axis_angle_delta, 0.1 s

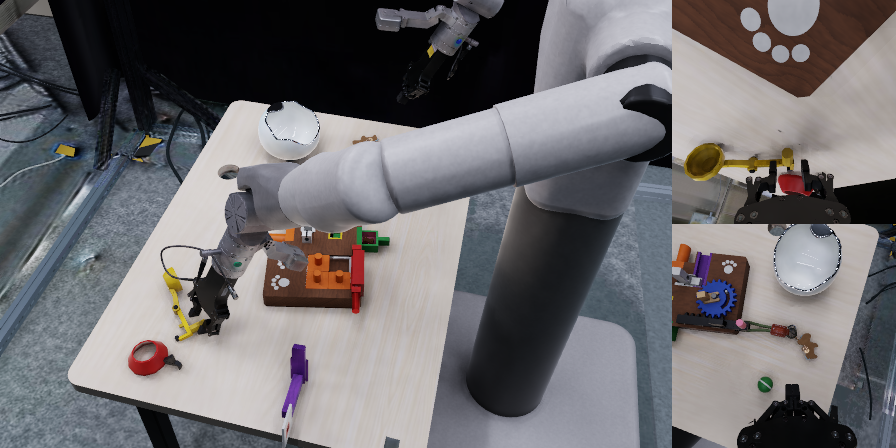R 310 -302 151, 47 17 -87, 34 -94 0, 0. L 555 243 33, 40 22 -89, -69 71 -14, 30. Camera 167 853 984, 17 -67 -72, -97 -24 0

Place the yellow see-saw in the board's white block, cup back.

right position: 0.0 0.0 0.0
left position: 0.2 0.0 -0.7; rotation: -0.84 -0.11 -0.53 0.1
